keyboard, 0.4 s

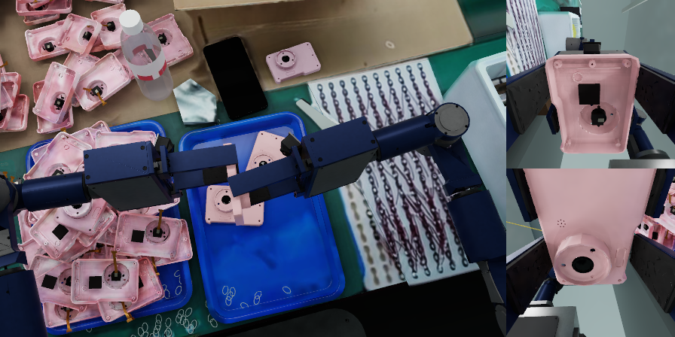R -20 654 164, -95 1 -33, 1 100 -1, 67. L -38 655 203, 99 0 16, 0 -100 1, 67. Camera 868, -1 96 29, 100 1 0

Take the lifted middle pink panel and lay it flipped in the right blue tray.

R> f1 x11 L> a1 r1 x6
